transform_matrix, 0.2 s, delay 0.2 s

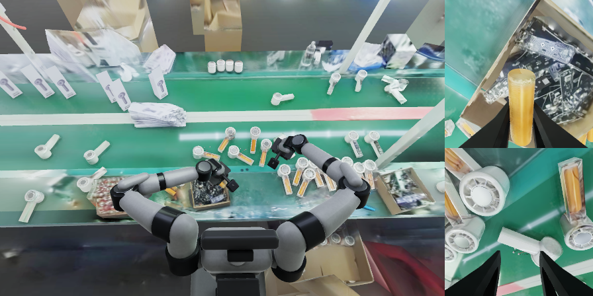R 483 -261 139, 20 -16 -97, 60 80 -1, 38. L 346 57 126, 0 0 -100, -71 71 1, 21. Camera -100 47 1196, 51 -1 -86, -1 -100 1
right matrix: -0.776 0.598 0.198 0.483 0.577 0.801 -0.159 -0.261 -0.254 -0.009 -0.967 0.139; gripper: 0.038
left matrix: -0.707 -0.707 -0.005 0.346 -0.707 0.707 0.003 0.057 0.001 0.006 -1.000 0.126; gripper: 0.021

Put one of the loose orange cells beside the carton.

right matrix: -0.777 0.597 0.199 0.484 0.576 0.802 -0.159 -0.261 -0.254 -0.009 -0.967 0.139; gripper: 0.040
left matrix: -0.703 -0.712 -0.003 0.357 -0.712 0.703 0.004 0.032 -0.001 0.005 -1.000 0.123; gripper: 0.000
